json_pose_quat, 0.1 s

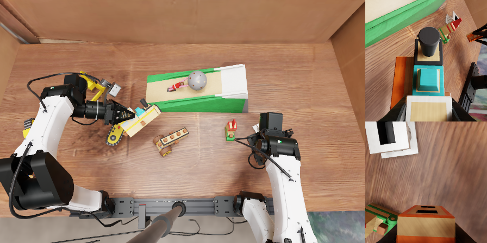R 205 -307 114, 20 -19 -96, -94 -33 -14, 31. L 311 145 190, 7 -87 -49, -53 -45 72, 31. Camera 53 -33 850, 33 0 -95, -1 -100 0
{"right": {"position": [0.205, -0.307, 0.114], "rotation": [0.016, 0.803, -0.580, 0.139], "gripper": 0.031}, "left": {"position": [0.311, 0.145, 0.190], "rotation": [0.475, 0.834, -0.223, 0.171], "gripper": 0.031}}

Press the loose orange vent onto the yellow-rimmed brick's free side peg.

{"right": {"position": [0.216, -0.273, 0.141], "rotation": [-0.046, 0.831, -0.540, 0.126], "gripper": 0.000}, "left": {"position": [0.311, 0.145, 0.189], "rotation": [0.474, 0.835, -0.224, 0.171], "gripper": 0.000}}
